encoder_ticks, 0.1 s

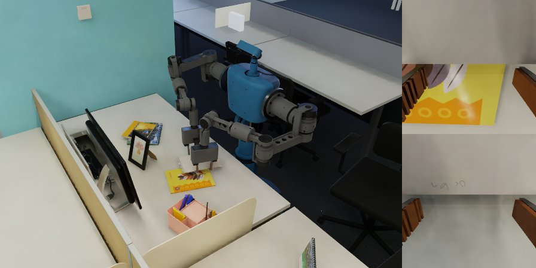R joints -7 88 -71 84 79 -4, 329 -62 40, 5 13 -99, 95 -30 0, 68. L joints 2 93 -68 -89 88 37, 378 97 44, 0 -2 -100, -95 30 0, 67. Camera 1211 1300 1269, -46 -68 -56, -83 56 0
1971,3048,1238,3003,2952,2007,68,2066,3102,1280,1034,3052,2470,67

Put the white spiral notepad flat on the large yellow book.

1971,3105,1374,3026,2917,1923,68,2067,3115,1380,1033,3051,2551,68
